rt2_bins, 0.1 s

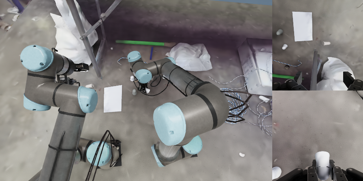R 393 -58 100, -20 -21 -96, -88 47 8, 29. L 374 304 428, 50 1 -87, 1 100 1, 88. Camera -86 40 1007, 47 -3 -88, -11 -99 -2

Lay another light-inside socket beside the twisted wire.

0 130 130 129 116 133 125 255 128 128 128 128 128 128 0
